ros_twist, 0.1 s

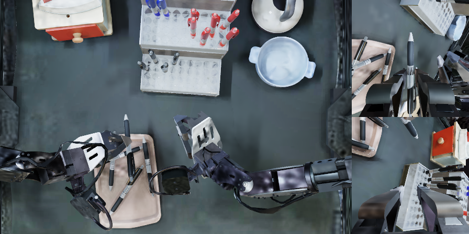R 3 -14 131, 49 59 -64, 69 18 70, 20. L -39 101 133, 12 -68 -73, 37 -65 66, 9. Camera 1 1 852, 2 -1 -100, 1 -100 1

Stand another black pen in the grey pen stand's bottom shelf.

right_twist: {linear: {x: -0.079, y: -0.010, z: -0.012}, angular: {x: -0.47, y: -0.22, z: 0.44}}
right_gripper: {position: 0.019}
left_twist: {linear: {x: 0.055, y: -0.011, z: 0.025}, angular: {x: -0.40, y: 0.37, z: 0.39}}
left_gripper: {position: 0.000}
